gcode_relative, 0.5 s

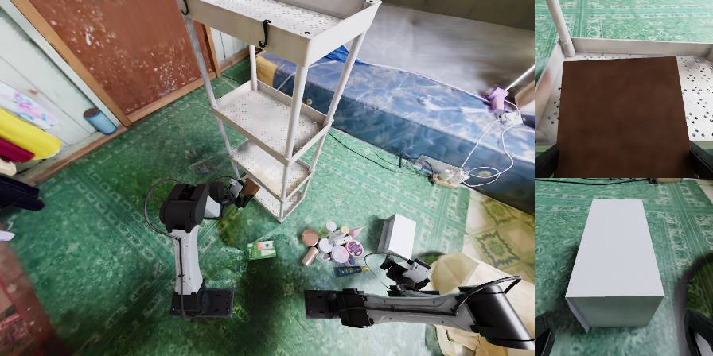R 143 -561 119, 77 -46 -44, -51 -86 2, 98. L 465 119 133, 61 -64 -46, -70 -71 7, 73. Camera 56 -4 927, 53 2 -85, 1 -100 -1

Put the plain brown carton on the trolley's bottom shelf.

T1 G91 G1 X0.2 Y0.3 Z0.0
T2 G91 G1 X0.0 Y-1.3 Z0.4 A-0.1 B-0.2 C-0.3 S32.8
